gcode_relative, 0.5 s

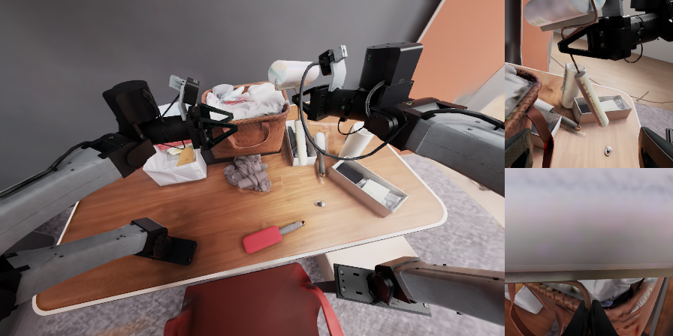R 362 -58 323, 55 79 -25, 75 -61 -27, 4. L 257 99 326, 39 -92 -10, -88 -40 25, 70. Camera -47 -29 579, 56 16 -81, 17 -98 -8

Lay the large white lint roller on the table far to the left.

T1 G91 G1 X-63.9 Y24.8 Z23.8 A5.9 B-9.0 C8.4 S0.0
T2 G91 G1 X-23.8 Y-17.9 Z-17.5 A-3.0 B-5.2 C-8.8 S63.4
